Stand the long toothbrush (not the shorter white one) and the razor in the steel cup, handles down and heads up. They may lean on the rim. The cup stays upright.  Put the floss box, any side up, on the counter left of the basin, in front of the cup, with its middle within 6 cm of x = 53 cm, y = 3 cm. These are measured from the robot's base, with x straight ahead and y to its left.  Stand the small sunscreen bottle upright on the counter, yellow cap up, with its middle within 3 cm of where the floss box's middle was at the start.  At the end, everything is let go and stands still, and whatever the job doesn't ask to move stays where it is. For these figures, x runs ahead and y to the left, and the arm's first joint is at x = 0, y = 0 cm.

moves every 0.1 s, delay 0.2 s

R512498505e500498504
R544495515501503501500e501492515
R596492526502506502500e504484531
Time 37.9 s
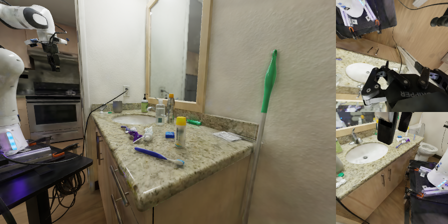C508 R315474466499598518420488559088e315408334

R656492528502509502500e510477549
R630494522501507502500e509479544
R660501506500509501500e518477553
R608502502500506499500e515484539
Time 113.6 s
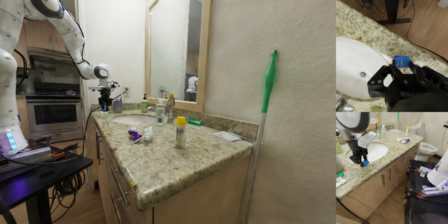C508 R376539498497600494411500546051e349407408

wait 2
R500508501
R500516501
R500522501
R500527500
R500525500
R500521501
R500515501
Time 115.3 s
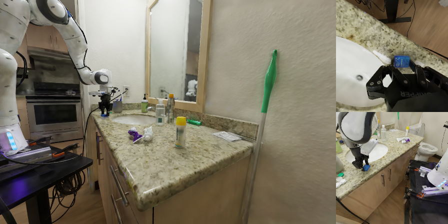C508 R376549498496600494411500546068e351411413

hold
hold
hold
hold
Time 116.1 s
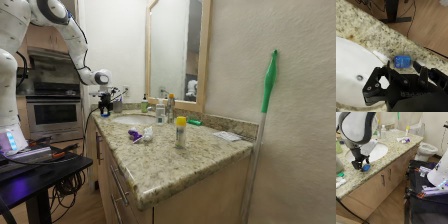C508 R376549498497600494412500547081e351411413

R500485501
R501469502
R504452490500504500500
R507439477499508499500
R511433459499513499500
R513432445500516499500
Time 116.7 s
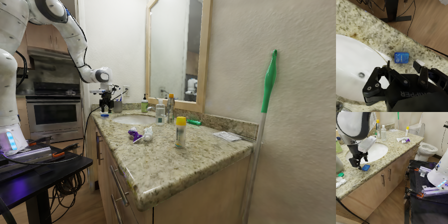C508 R379538499498600495414501550081e349407407

R512434435500518500494
R505454446500513501494
R503456446500513501500
R503455445500515500500
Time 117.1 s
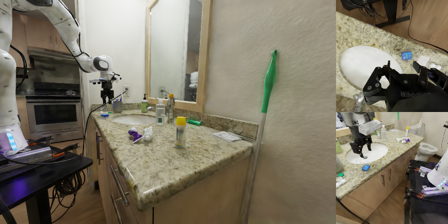C508 R385522488500600495421503562074e344401395

R506449440500518500500
R509443436501519500495
R509440434502519499495
R503458450502513500500
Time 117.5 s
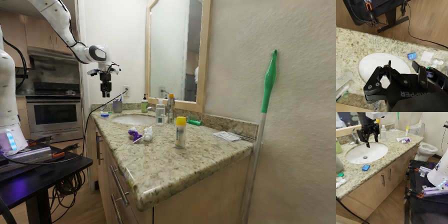C508 R390509475501600494432505574073e337398381

R495476466501507501500
R490493480500503501500
R489502488
R491504491
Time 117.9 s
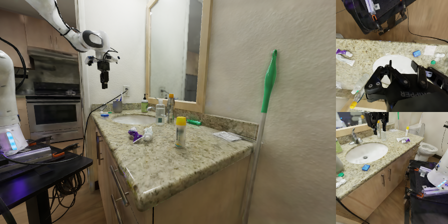C508 R393497465502600496441504580069e331397369

R492503492
R493501494
R494499496
R495497498
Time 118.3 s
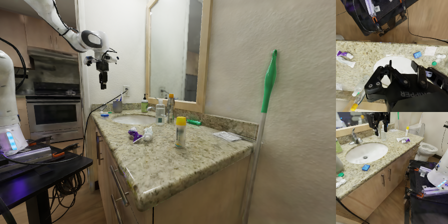C508 R392499463502600495441505581069e330397368

R497497499
hold
hold
hold
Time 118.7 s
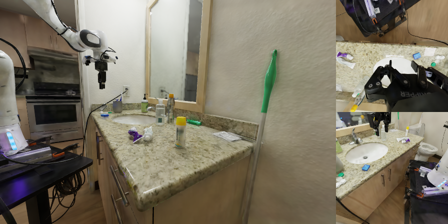C508 R390498462501600496441504581069e329397367

R502501500
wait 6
R509501501500502500500e504500505
R535500501501509500500e511499515
R574499497502519500500e524499529
R620500488504530499500e541501542
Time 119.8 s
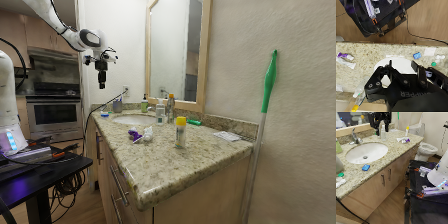C508 R392498461501600496443504582069e331397369

R602502492503525499500e539502537
R628508476503532498500e555506542
R653514453503539497500e571513540
R623511461502532497500e559512532
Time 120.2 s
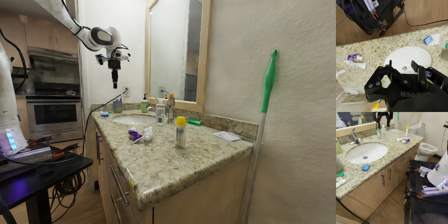C508 R422497454501600499467501594069e339398375

R644518428501537496500e572520527
R598514452500526497500e553516519
R620520417500534495500e568524510
R589516439500526496500e552520506
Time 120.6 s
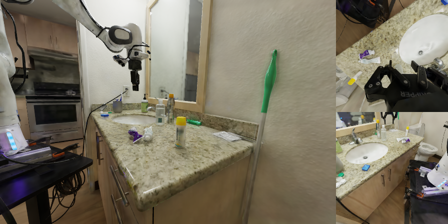C508 R460501434503600500500500600069e354401381

R605523401499532495500e564528497
R574518432499523496500e548523498
R583523402498528495500e556530490
R580527383497530494500e557534483
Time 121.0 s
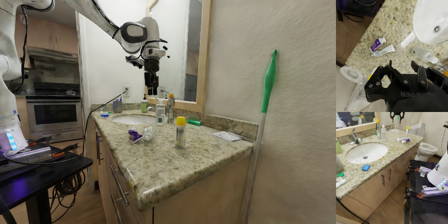C508 R488507402507600498532500595069e371407380

R563521409497523495500e545528486
R553521411497520496500e541528485
R539516440497515496500e531523490
R529509468497510496500e521516496
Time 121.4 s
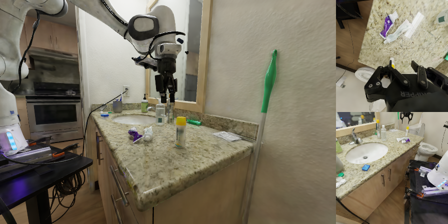C508 R503513370509599494553500585069e382413375

R520504489498506497500
R514501502498503498500
R511499505498502498500
R509500504
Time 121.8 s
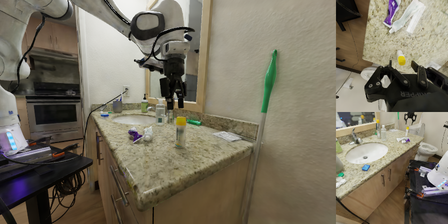C508 R507515364510599493558500582069e386416373

R508501503
R507501502
R505502500
R503501497
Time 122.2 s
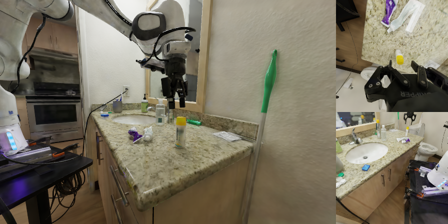C508 R509515366510599493559499581069e387417374

R502500495
R500499496
R500499497
R499499499
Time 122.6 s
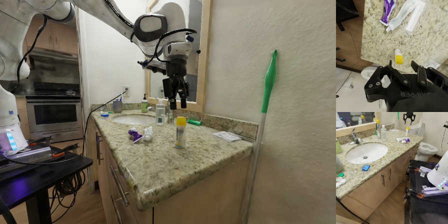C508 R510515365511599492559500581069e387417374

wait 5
R500511499
R501522499
R502532498
R502539497
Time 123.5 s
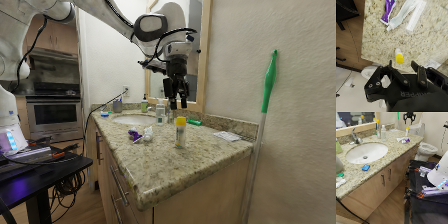C508 R510516365511599491559500581069e388418374

R502540497
R502538497
R501529497
R501522498
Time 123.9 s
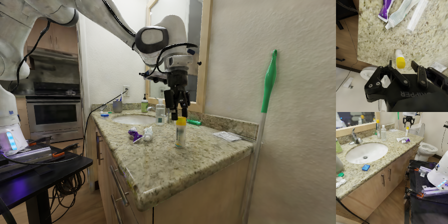C508 R511528364511599491559501581069e392422374

R500513498
R499508498
R499505499
R499505499
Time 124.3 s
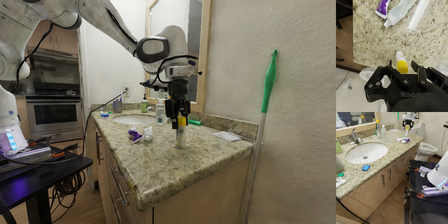C508 R512533363511599490559502581069e394424375

R499504499502501500460
R499504499502501500460
R499504499502501500460
R499504499502501500460
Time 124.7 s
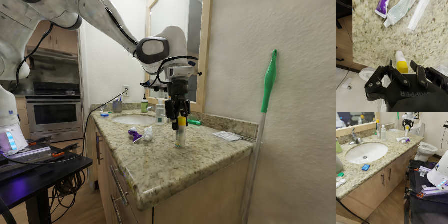C508 R512533363511599490559502581051e394424375

R499503500502500500460
R498503501502500500463
R498503503502500500463
R498503503502500500463
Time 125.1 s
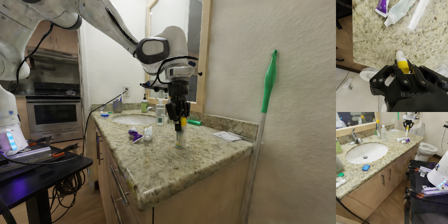C508 R512533362511599490559501581037e394424374

R498503503
R497503503
R497503503
R497503503
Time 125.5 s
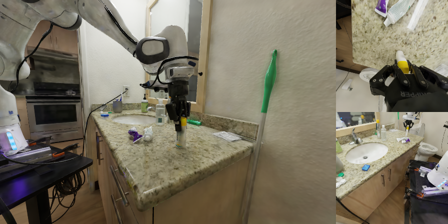C508 R512533362512599491560500580037e394424374

R496489504
R496476505
R493465513
R491454519
R490458515
R490467510
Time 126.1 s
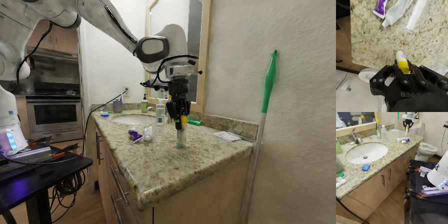C508 R512528366512599493559498581037e392422374

R491479503
R492487498498501502490
R493490497498502502490
R494489497498502502490
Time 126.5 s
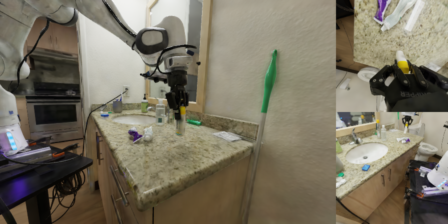C508 R512524369513599494558498581037e390420375

R496488497
R498489497
R500493497
R501497497
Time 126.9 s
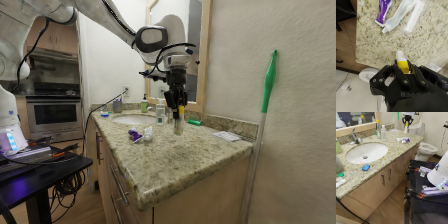C508 R510522369511599493559499581037e389419375

R501501498
R502502498
R502503499
R502503499
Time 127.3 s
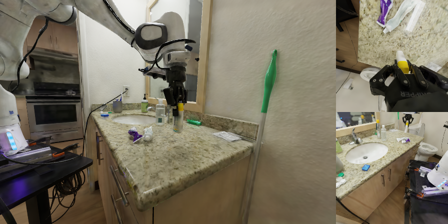C508 R510520368511599492560500580037e389419375

R502503500
R502503500
R502502500
R502502500
